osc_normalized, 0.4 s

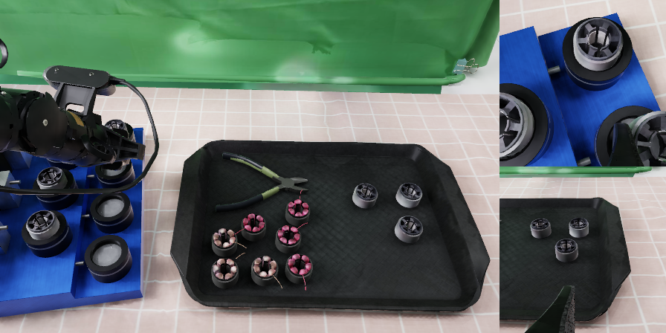R 174 -293 138, 95 2 -31, 3 -100 0, 100. L 445 219 90, 60 -11 -79, -17 -98 0, 35. Camera 17 28 521, 68 -2 -73, 0 -100 2

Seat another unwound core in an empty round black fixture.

[0.000, 0.000, 0.000, 0.000, 0.000, 0.000, -1.00, 0.002, -0.003, 0.000, 0.000, 0.000, 0.000, 0.50]
